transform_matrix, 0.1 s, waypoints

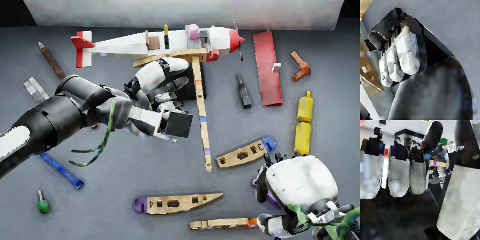R 332 -90 60, -2 70 -72, -100 -3 -1, 20, tips 39 95 68, 40 51 74, 25 72 4, 40 72 -9, 54 69 -26. L 574 48 109, 92 -39 3, 2 -1 -100, 39, tips 29 -101 70, 31 -39 71, 17 -69 6, 31 -69 -8, 46 -70 -20. Camera 169 52 745, 44 0 -90, 0 -100 0
right matrix: 0.033 -0.999 -0.016 0.332 -0.717 -0.034 0.697 -0.090 -0.697 -0.011 -0.717 0.060; gripper: 0.020; thumb: 0.039 0.095 0.068; index: 0.040 0.051 0.074; middle: 0.025 0.072 0.004; ring: 0.040 0.072 -0.009; little: 0.054 0.069 -0.026
left matrix: -0.395 0.023 0.918 0.574 -0.919 -0.009 -0.395 0.048 -0.001 -1.000 0.025 0.109; gripper: 0.039; thumb: 0.029 -0.101 0.070; index: 0.031 -0.039 0.071; middle: 0.017 -0.069 0.006; ring: 0.031 -0.069 -0.008; little: 0.046 -0.070 -0.020

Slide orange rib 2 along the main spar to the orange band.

right matrix: 0.033 -0.999 -0.025 0.315 -0.715 -0.042 0.698 -0.096 -0.699 -0.005 -0.715 0.055; gripper: 0.026; thumb: 0.039 0.094 0.068
left matrix: -0.398 0.020 0.917 0.574 -0.917 -0.008 -0.398 0.048 -0.001 -1.000 0.021 0.109; gripper: 0.045; thumb: 0.029 -0.100 0.070; index: 0.031 -0.040 0.071
